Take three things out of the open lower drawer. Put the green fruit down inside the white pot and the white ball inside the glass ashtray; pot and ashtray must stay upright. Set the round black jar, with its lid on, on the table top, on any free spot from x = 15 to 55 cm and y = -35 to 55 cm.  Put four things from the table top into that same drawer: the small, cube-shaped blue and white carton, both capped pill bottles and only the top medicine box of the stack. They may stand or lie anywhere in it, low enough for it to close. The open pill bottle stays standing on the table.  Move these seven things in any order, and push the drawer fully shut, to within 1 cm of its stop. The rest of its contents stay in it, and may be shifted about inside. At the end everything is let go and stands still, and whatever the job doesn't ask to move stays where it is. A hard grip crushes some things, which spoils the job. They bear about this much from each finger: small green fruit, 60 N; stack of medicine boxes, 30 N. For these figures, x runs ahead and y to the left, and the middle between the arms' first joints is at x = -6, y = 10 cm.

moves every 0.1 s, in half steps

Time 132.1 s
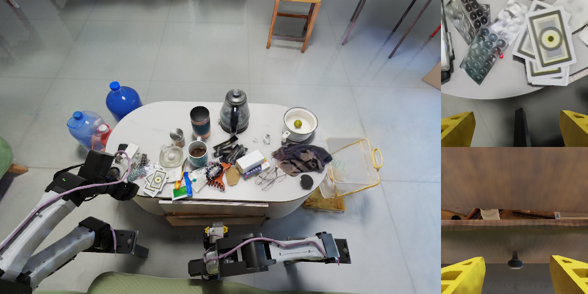C560 R492769298498551586600497504050 L413704324519591537589499455066

R507510465480504502500
R503508470482502502500
R500504476484502501500
R499504486488502501500
R499506494492502501500
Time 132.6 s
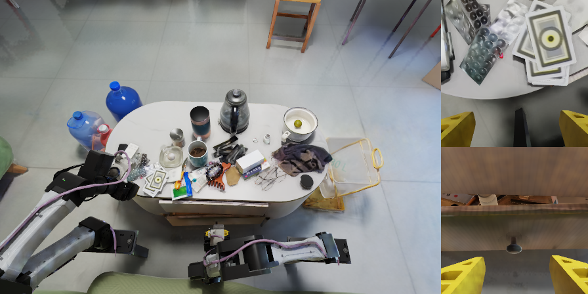C560 R493769294498557582600498504050 L413704324519591537589499455066

R502506498
R502504500
hold
hold
hold
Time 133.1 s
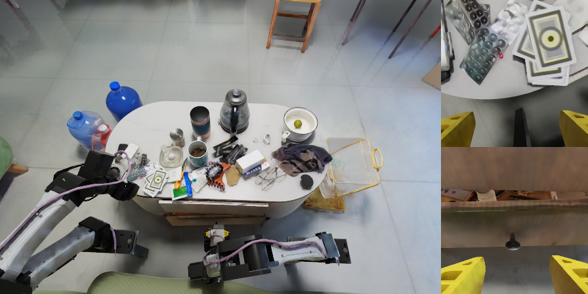C560 R493770294499558581600498503050 L413704324519591537589499455066

hold
hold
hold
hold
hold
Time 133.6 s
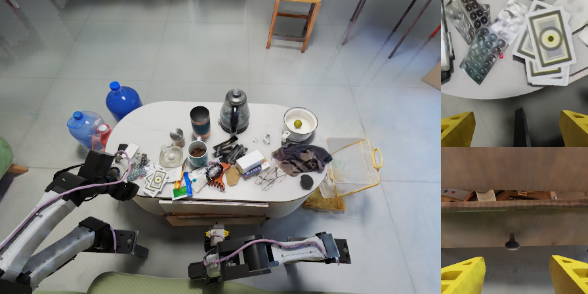C560 R493770294499558581600498503050 L413704324519591537589499455066

hold
hold
hold
hold
hold
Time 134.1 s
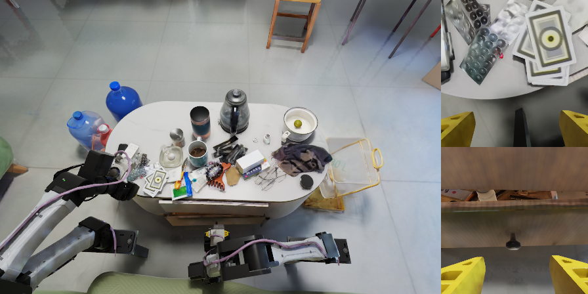C560 R493770294499558581600498503050 L413704324519591537589499455066

done
